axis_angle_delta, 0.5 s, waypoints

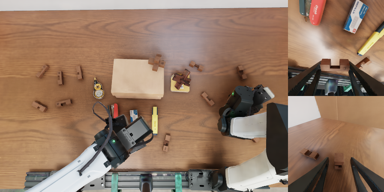R 314 -434 48, 46 -81 -36, -87 -50 2, 52. L 130 55 57, 2 -14 -99, 43 -89 13, 61. Camera 145 4 705, 25 1 -97, 0 -100 -1

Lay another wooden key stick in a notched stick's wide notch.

right position: -1.7 3.8 2.2; rotation: -0.18 0.90 0.39 3.6; gripper: 5.2
left rotation: -0.77 0.08 0.64 0.1; gripper: 2.0
